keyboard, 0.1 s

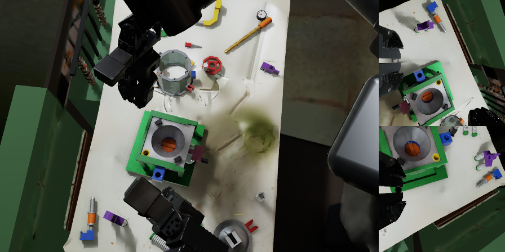R -136 927 355, -17 92 -34, -84 4 54, 10. L -62 870 95, -31 88 35, 62 -10 78, 7. Camera 1105, 0 96 30, 100 0 0

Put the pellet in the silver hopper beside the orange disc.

R> d9 r3 s9 q1 x10 L> a1 s1 x1
